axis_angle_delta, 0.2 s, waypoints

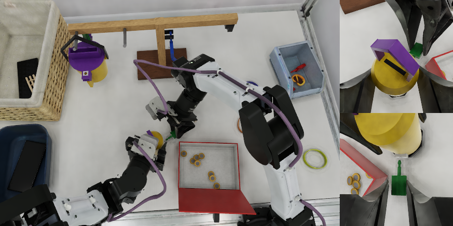R 278 -29 41, -52 54 -66, 83 48 -27, 24. L 242 38 70, 86 -43 -26, -44 -90 2, 58. Camera 68 -4 811, 33 -1 -94, -7 -100 -1

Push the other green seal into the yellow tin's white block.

right position: 0.3 0.2 0.1; rotation: -0.34 -0.87 -0.37 1.2; gripper: 0.0
left position: -0.2 0.4 -0.8; rotation: 0.89 0.46 0.01 2.3; gripper: 1.6
